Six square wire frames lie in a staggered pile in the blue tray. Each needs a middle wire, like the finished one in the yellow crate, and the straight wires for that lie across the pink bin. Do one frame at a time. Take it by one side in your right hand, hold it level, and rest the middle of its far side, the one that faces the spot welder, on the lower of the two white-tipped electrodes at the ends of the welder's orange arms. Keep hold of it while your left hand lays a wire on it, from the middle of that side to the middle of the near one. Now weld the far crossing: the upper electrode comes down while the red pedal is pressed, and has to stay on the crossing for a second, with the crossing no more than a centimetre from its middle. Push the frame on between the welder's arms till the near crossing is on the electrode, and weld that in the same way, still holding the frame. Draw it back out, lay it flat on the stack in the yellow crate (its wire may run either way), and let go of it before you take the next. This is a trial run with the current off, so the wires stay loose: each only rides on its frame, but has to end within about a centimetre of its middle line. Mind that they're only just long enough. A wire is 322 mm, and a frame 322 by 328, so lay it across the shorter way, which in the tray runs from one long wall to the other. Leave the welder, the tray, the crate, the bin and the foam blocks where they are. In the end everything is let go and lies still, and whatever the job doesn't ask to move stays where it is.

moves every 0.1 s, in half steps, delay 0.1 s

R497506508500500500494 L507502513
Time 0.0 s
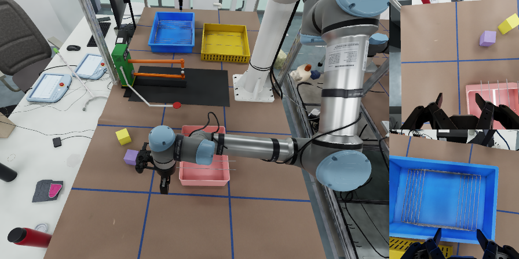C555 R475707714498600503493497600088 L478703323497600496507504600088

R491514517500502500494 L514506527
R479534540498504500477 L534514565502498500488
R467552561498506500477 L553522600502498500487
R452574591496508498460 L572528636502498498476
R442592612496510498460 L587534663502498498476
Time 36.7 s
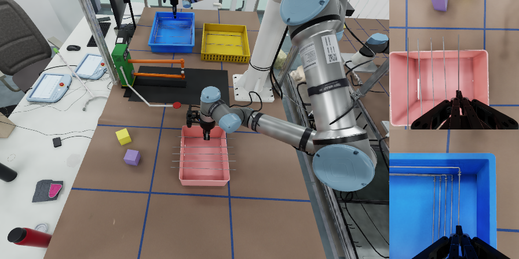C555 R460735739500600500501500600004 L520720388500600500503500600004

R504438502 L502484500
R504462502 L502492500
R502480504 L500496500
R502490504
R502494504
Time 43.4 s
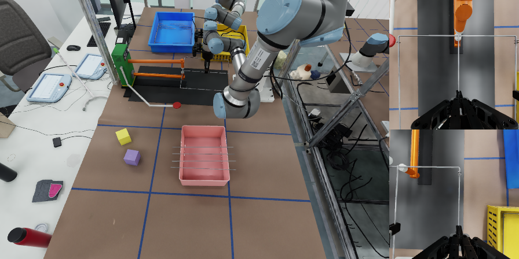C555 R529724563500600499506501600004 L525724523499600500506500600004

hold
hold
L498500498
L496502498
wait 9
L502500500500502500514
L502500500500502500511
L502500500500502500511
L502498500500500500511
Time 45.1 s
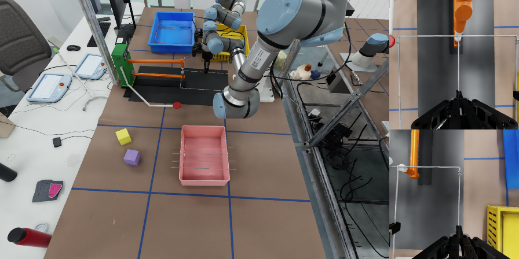C555 R529724563500600499506501600004 L525725523499600500506500600007

L502484500500500500508
L502470500
L489454485
L475440468
L444450431
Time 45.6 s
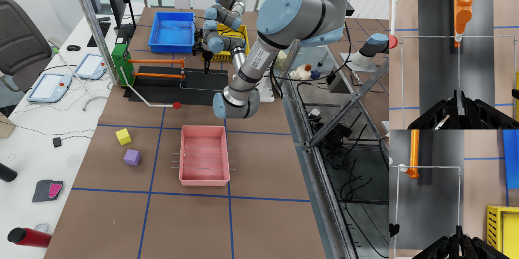C555 R529724563500600499506501600004 L525721521499600500506500600015

L420464395
L397482363500500500493
L384492344500500500493
L375496333500500500491
L372498327
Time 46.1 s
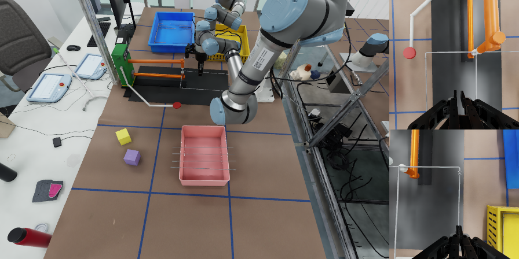C555 R529724563500600499506501600004 L513717506499600499507501600013

L370500323502498500491
L370500323502498498495
L372514325502498498493
L374530327500500498494
L390572347500500500495
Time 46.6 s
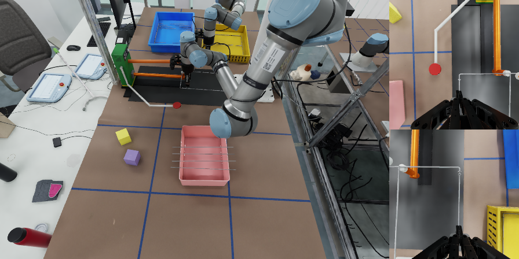C555 R529724563500600499506501600004 L492718477500600500506500600003

L406608368
L431624406
L454628436
L472610460
L486590479
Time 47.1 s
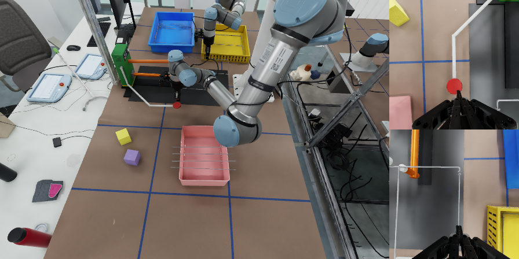C555 R529724563500600499506501600004 L480734461500600500506500600000

L495562488
L497538494
L500522496
L500512498
L500508498
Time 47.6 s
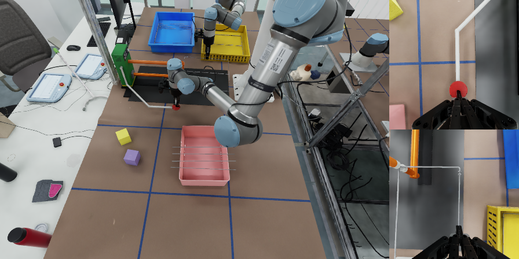C555 R529724563500600499506501600004 L479741460500600500507500600000

L502504500
L502502500
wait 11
L502488500
L502476500
R498488502500500498496 L502464500
R494476503 L500452500
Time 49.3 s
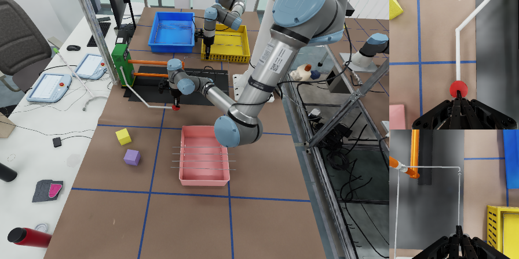C555 R529724563500600499506501600004 L479741460500600500506500600000

R458476504 L498458500
R420478507500500498496 L498468500
R370484510 L498480500
R332492513 L498486500
R302496514 L498492500
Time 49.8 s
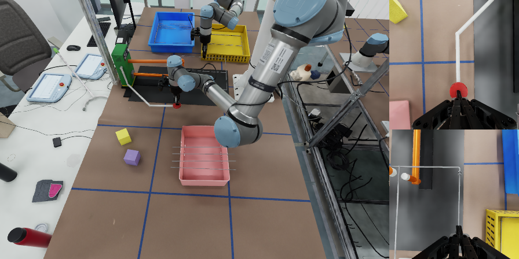C555 R519722564501600499506501600004 L479736460500600500506500600000

R286496515 L498496500
R277496516
R273496516
R271496516
R269496517
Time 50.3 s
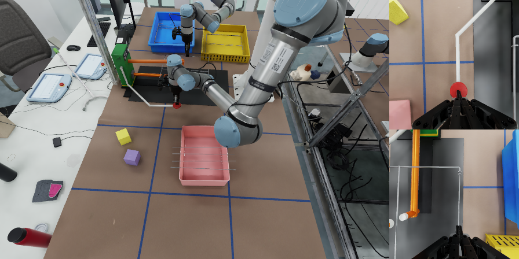C555 R487722566502600499506500600004 L479735460500600500506500600000

R279494516
R291494517
R330494513
R367494512
R410494508
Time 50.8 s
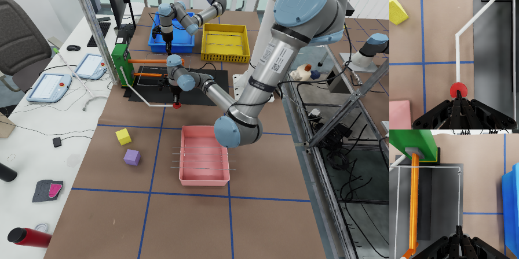C555 R457722567502600499506501600004 L479736460500600500506500600000

R446496507
R468502505
R482508504
R490512503
R494516503
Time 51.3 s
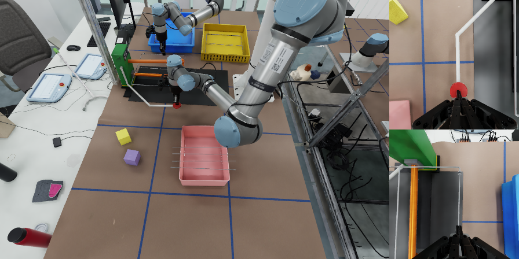C555 R450723568502600499506501600004 L479736460500600500506500600000

R496512502 L500512500
R496510500 L500526500
R498506500 L500536502
R500504500 L500544500
L500536502
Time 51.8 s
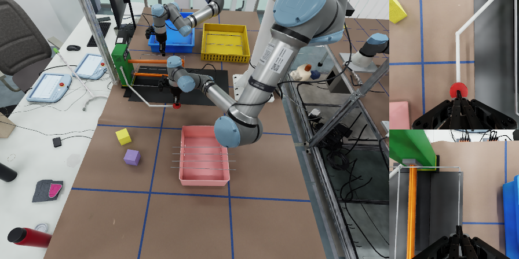C555 R450724568501600499506501600004 L479739460500600500506500600000

L500526502
L500514500
L500508500
hold
hold
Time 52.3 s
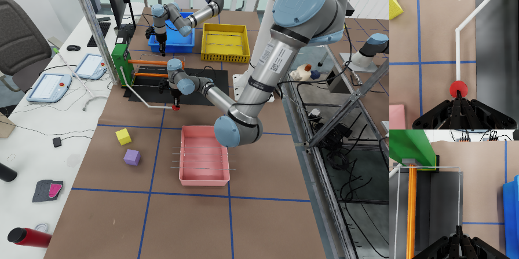C555 R450724568501600499506501600004 L479742460500600500506500600000

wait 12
L502488500
L502474500
R506490499 L507442489
R514480499498500500496 L510412479
R556480497 L523382446
